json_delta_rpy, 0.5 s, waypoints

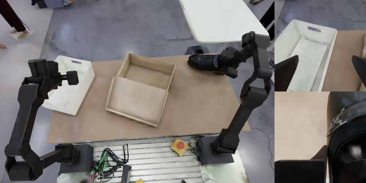R 418 -474 168, 15 32 -94, 95 -32 5, 3. L 348 384 287, 77 -2 -64, -2 -100 1, 86. Camera -116 34 902, 49 -1 -87, -6 -100 -2

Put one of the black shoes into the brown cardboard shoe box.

{"right": {"position": {"x": 34.1, "y": 176.7, "z": 16.0}, "rotation": {"roll": 3.4, "pitch": -1.4, "yaw": 1.4}, "grip": 0.00}, "left": {"position": {"x": 0.0, "y": 0.0, "z": 0.3}}}
